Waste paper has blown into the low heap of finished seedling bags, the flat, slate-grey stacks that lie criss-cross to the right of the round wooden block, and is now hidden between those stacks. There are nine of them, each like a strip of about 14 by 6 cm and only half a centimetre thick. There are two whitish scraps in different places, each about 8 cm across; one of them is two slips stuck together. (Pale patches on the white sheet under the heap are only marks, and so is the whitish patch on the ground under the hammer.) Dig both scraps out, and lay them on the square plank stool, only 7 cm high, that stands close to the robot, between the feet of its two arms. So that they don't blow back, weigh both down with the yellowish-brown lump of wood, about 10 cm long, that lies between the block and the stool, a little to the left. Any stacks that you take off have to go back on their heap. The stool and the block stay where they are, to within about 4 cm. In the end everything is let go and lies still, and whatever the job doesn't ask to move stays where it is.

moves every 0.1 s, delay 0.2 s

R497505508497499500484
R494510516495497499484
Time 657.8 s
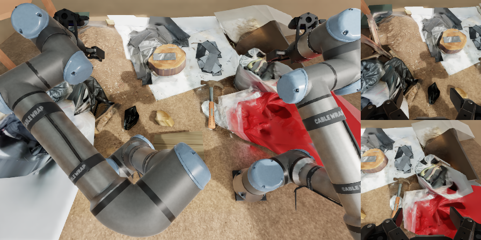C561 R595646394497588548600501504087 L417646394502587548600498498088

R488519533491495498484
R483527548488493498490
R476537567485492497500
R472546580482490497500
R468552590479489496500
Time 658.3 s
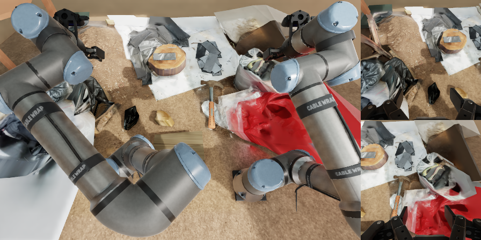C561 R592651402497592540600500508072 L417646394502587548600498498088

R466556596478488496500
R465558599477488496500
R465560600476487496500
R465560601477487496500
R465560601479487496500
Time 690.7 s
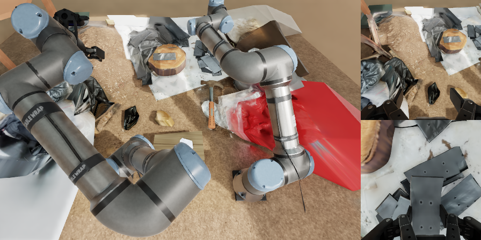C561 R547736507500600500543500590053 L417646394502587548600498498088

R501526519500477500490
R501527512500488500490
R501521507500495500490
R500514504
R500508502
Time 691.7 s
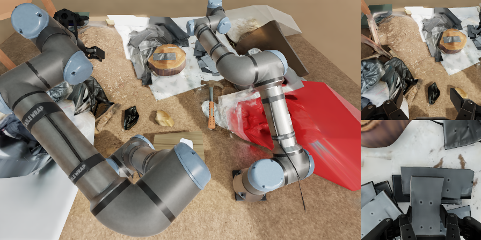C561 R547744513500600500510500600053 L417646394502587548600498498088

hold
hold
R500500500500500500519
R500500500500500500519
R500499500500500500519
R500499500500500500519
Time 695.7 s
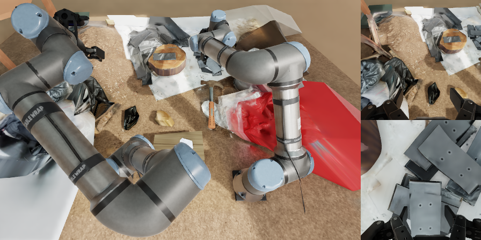C561 R549744487500600501583499556072 L417646394502587548600498498088

R500507499
R500507499
R500507499
R501507499
R501507499
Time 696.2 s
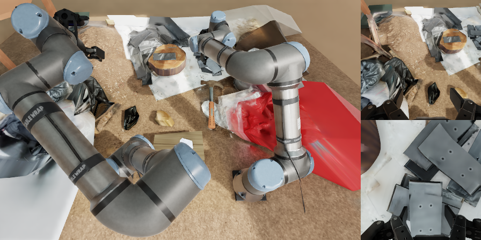C561 R549745487500600501583499556072 L417646394502587548600498498088

R501507499
R501508499
R501508499
R501508499
R500500500
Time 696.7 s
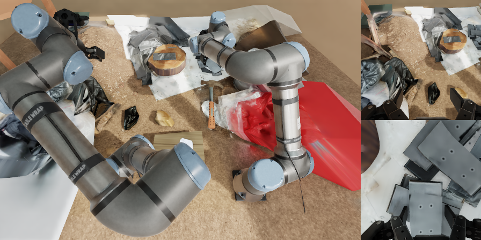C561 R549746487500600501583499556072 L417646394502587548600498498088

R500500500
R500499500
hold
R500500500500500500468
R500500500500500500468
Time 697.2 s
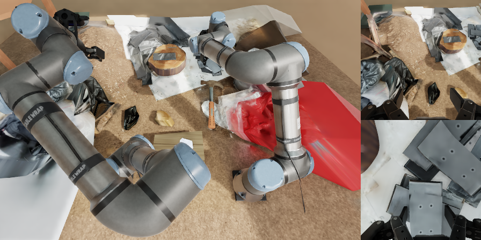C561 R549746487500600501583499556072 L417646394502587548600498498088

R500500500500500500468
hold
R501499498500500500480
R501498498500500500482
R501498499500500500483
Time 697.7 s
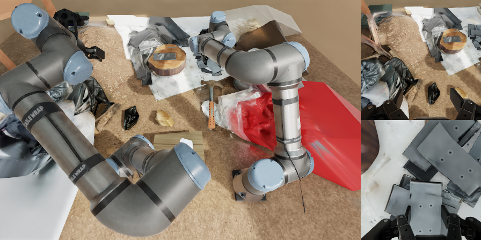C561 R549745487500600501583499556058 L417646394502587548600498498088

R501499499500500500483
hold
hold
hold
hold
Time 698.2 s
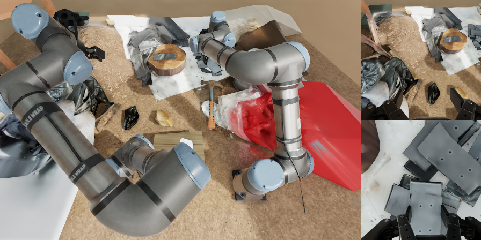C561 R549745487500600501583499556057 L417646394502587548600498498088

R501490499
R501480500499500501490
R500472510499495501490
R498466521499490501490
R496473538499470500490
R495483552499452500490
R494493561499436500490
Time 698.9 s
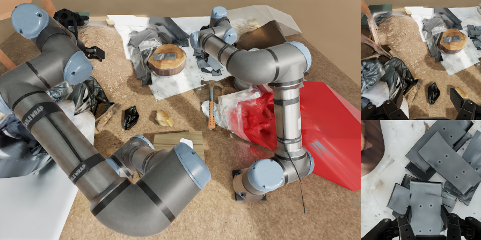C561 R549738490500600501579500561057 L417646394502587548600498498088

R493499568500426500490
R494508562500436500490
R495516556500449500490
R497522539500467500490
R498526526500481500490
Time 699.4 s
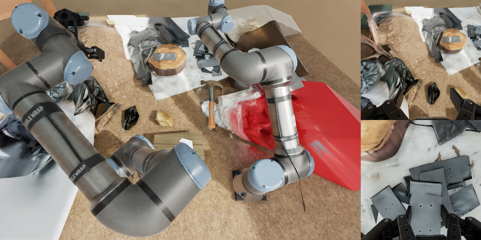C561 R547736509500600500526500597057 L417646394502587548600498498088

R499521514500490500490
R500516507500496500490
R500510504
R501506502
R501504502
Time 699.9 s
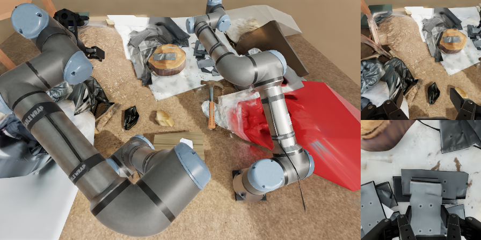C561 R546741514500600500510500600057 L417646394502587548600498498088

R501503501
R501502501
hold
hold
hold
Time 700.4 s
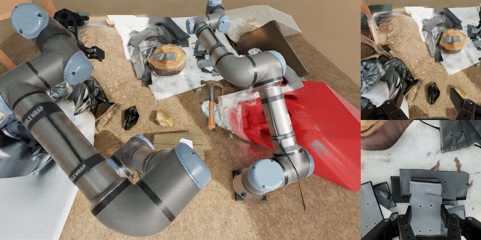C561 R546743515500600500510500600057 L417646394502587548600498498088

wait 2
R500499500500500500516
R500499500500500500516
R500499500500500500516
R500499499500500500516
R502491495500500500511
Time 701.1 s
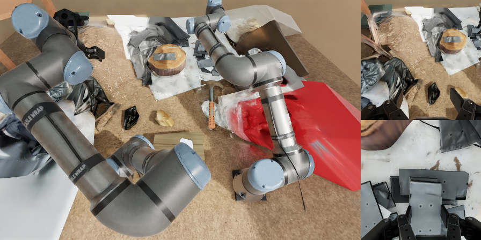C561 R546743515500600500510500600061 L417646394502587548600498498088

R505483490
R514478472500494500500
R522476457500489500500
R531483440500480500500
R537490429500474500500
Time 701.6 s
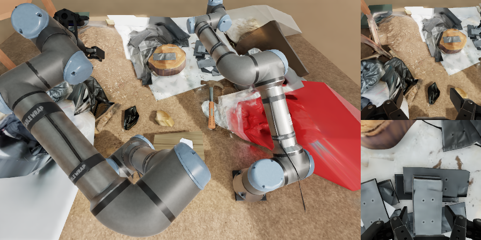C561 R548739511500600500508500600072 L417646394502587548600498498088

R535504432500477500500
R532515438500482500500
R524521453500489500500
R517524466501494500500
R511518479501497500500
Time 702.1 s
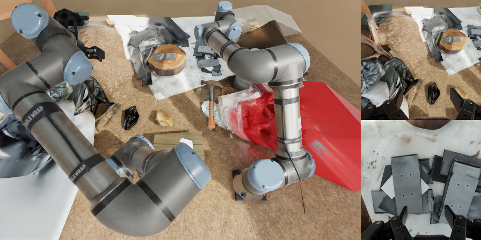C561 R558739493500600499486501599072 L417646394502587548600498498088

R506512488
R503506494
R502502497
hold
hold
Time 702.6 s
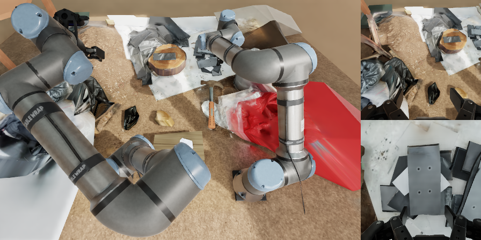C561 R561744487500600500483500599072 L417646394502587548600498498088

hold
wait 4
R500501501
R500502501499499500500
R500502501
R500504500499498500500
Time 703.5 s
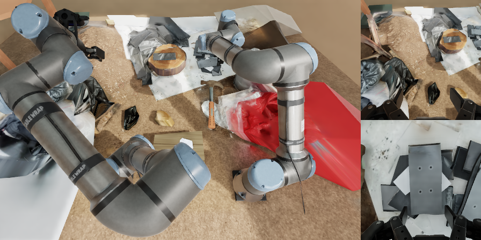C561 R561744487500600500483500599072 L417646394502587548600498498088

R500506500
R500506500500498500500
R500506500
R500506500
R500507499
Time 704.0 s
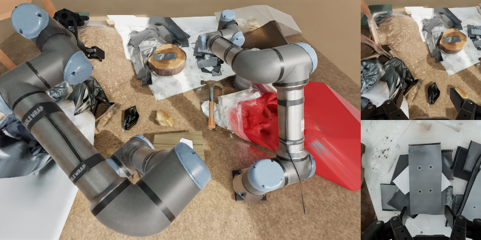C561 R561744488500600500482500598072 L417646394502587548600498498088

R500508498
R500508498
R500508499
R500508499
R500507499
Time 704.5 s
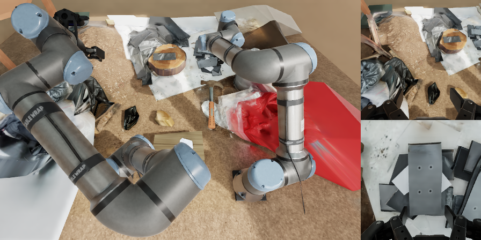C561 R561745488500600501481499598072 L417646394502587548600498498088

R500507499
R500507499
R500508499
R500508499
R500508499
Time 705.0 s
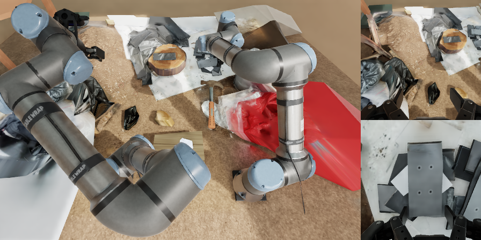C561 R561746488500600501481499598072 L417646394502587548600498498088

R500508498
R500508498
R500508498
R500508498
R500508499
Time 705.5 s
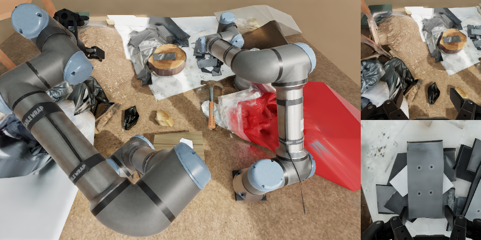C561 R561747488500600501481499598072 L417646394502587548600498498088

R500508499
R500500500
hold
hold
hold
hold
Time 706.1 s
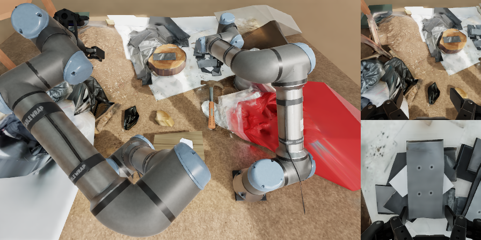C561 R561748488500600500481500598073 L417646394502587548600498498088

R500500500500500500468
R500501500500500500468
R500501500500500500468
hold
R500499497501500500479
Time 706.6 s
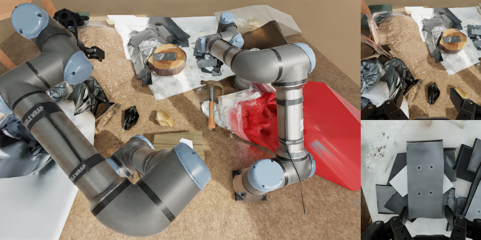C561 R561747488500600500481500598061 L417646394502587548600498498088

R501497496501500500482
R500497496500500500483
R500498497500500500484
R500498498500500500484
R500498498
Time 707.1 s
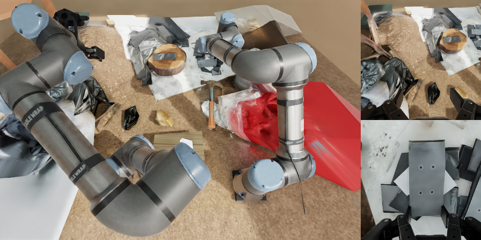C561 R561747487500600501481499598057 L417646394502587548600498498088

hold
hold
hold
R499489500
R499479500
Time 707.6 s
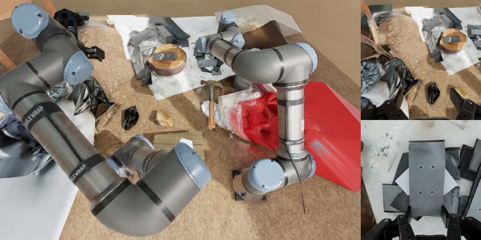C561 R561746487500600500481500598057 L417646394502587548600498498088

R501468515500502500490
R502459530500503500490
R506466553500508500490
R509478571499512500490
R510494574499513500490
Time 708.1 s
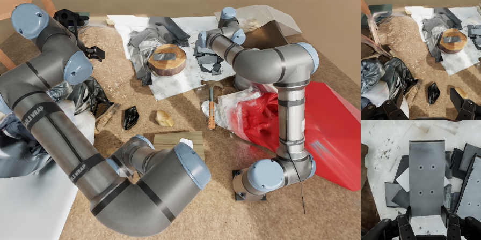C561 R561738491500600501483499598056 L417646394502587548600498498088

R510505572499512500490
R508515554500509500490
R506521537500506500490
R504519521500503500490
R503515511
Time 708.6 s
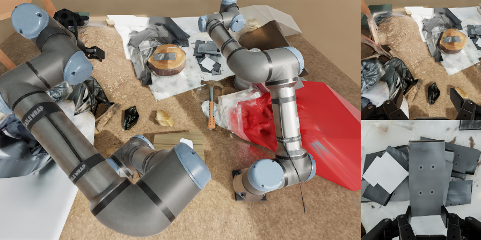C561 R563737511500600500494500600056 L417646394502587548600498498088

R502510506
R502506503
R501504502
R501503501
R501502500
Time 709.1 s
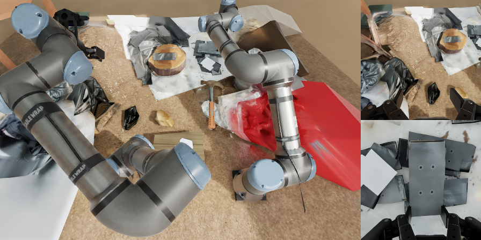C561 R564740514500600500495500600056 L417646394502587548600498498088

hold
hold
hold
hold
R500499500500500500516
R500499500500500500516
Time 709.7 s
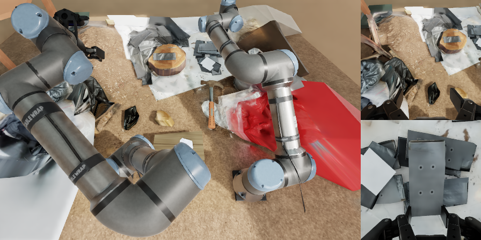C561 R564741514500600500495500600056 L417646394502587548600498498088

R499498500500500500516
R499498500500500500516
R498490495500500500511
R497481490
R493478479500490500460
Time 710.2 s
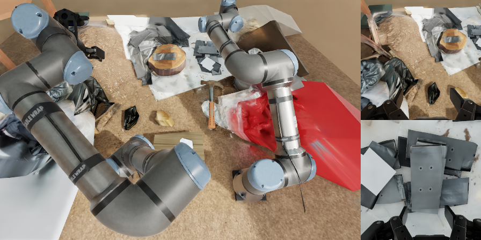C561 R564741514500600500495500600072 L417646394502587548600498498088

R490478468500479500460
R486484456500461500460
R483489447500447500490
R482496442500435500472
R482502440500427500488
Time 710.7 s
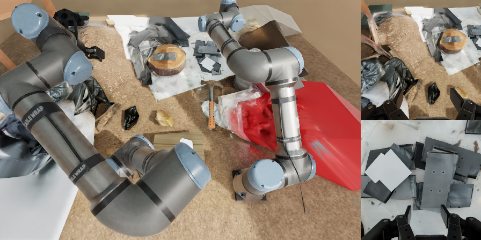C561 R562735505500600500475500597043 L417646394502587548600498498088

R483513444500442500500
R485522450500460500500
R488526461500477500500
R491527471500489500500
R494520482500495500500
